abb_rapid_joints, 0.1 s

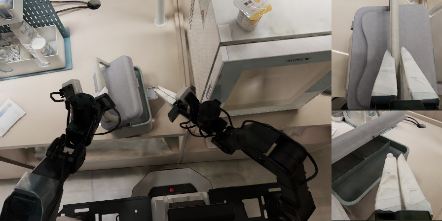R joints 42 125 -45 -72 3 -1, 382 36 211, 69 71 -12, 72 -70 1, 0. L joints -21 95 -48 -12 6 -39, 380 204 241, 81 -19 -56, 11 -88 47, 11. Camera 41 51 1018, 32 -3 -95, -10 -99 0
T_ROB_R: MoveAbsJ [41.6,124.9,-44.7,-71.7,3.4,-1.3], vmax, fine, tool0;
T_ROB_R: g_MoveTo 0.0;
T_ROB_L: MoveAbsJ [-20.7,94.7,-47.9,-12.3,6.1,-39.4], vmax, fine, tool0;
T_ROB_L: g_MoveTo 10.5;

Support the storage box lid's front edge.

T_ROB_L: MoveAbsJ [-18.0,93.2,-45.8,-15.4,2.9,-40.6], vmax, fine, tool0;
T_ROB_L: g_MoveTo 0.0;
